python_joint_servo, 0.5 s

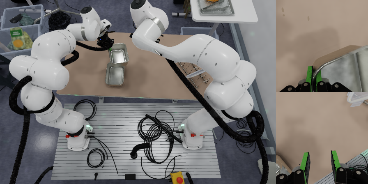R joints 23 -2 20 -102 -15 96 77, 436 -94 290, 14 -24 -96, -51 -85 14, 40. L joints -13 6 -4 -118 -14 129 -5, 546 194 118, -2 -22 -98, -4 -97 22, 8. Camera -206 -5 1080, 39 -1 -92, -1 -100 1
right.servo_j([0.408, -0.034, 0.357, -1.787, -0.269, 1.678, 1.344])
right.gripper.move(0.040)
left.servo_j([-0.225, 0.102, -0.077, -2.060, -0.243, 2.245, -0.092])
left.gripper.move(0.008)

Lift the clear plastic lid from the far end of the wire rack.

right.servo_j([0.337, -0.148, 0.275, -1.923, -0.229, 1.731, 1.350])
left.servo_j([-0.301, 0.053, -0.135, -2.130, -0.225, 2.298, -0.234])
left.gripper.move(0.000)
